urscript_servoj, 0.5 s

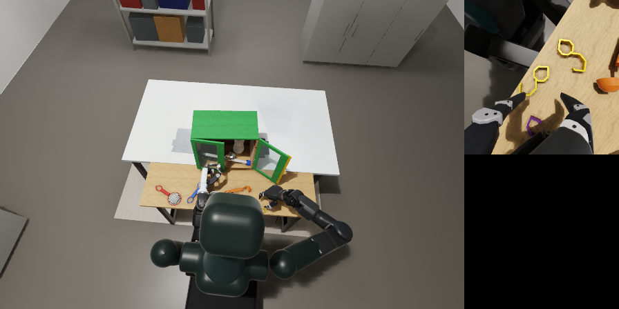R joints -40 -59 47 -28 -10 16 46, 320 -174 63, -20 29 -94, 83 56 -1, 45, tips 21 63 204, 17 127 203, 3 69 135, -20 76 137, -43 84 138. L joints -11 -14 0 -17 23 19 1, 465 75 160, 65 -72 23, 74 67 0, 17, tips 6 91 184, 9 132 180, 20 97 133, 42 104 129, 65 111 125. Camera -82 -16 1277, 49 2 -87, 9 -100 2
servoj([-0.6907, -1.0308, 0.8138, -0.4810, -0.1720, 0.2722, 0.8011]) # right
rq_move(133) # right
set_thumb([0.021, 0.063, 0.204]) # right
set_index([0.017, 0.127, 0.203]) # right
set_middle([0.003, 0.069, 0.135]) # right
set_ring([-0.020, 0.076, 0.137]) # right
set_little([-0.043, 0.084, 0.138]) # right
servoj([-0.1926, -0.2408, 0.0032, -0.2974, 0.4019, 0.3267, 0.0145]) # left
rq_move(205) # left
set_thumb([0.006, 0.091, 0.184]) # left
set_index([0.009, 0.132, 0.180]) # left
set_middle([0.020, 0.097, 0.133]) # left
set_ring([0.042, 0.104, 0.129]) # left
set_little([0.065, 0.111, 0.125]) # left

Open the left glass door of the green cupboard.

rq_move(118) # right
set_thumb([0.021, 0.064, 0.204]) # right
set_index([0.017, 0.126, 0.203]) # right
servoj([-0.0340, -0.0788, 0.0095, -0.4622, 0.1770, 0.2996, -0.1055]) # left
rq_move(232) # left
set_thumb([0.007, 0.092, 0.183]) # left
set_index([0.010, 0.134, 0.180]) # left
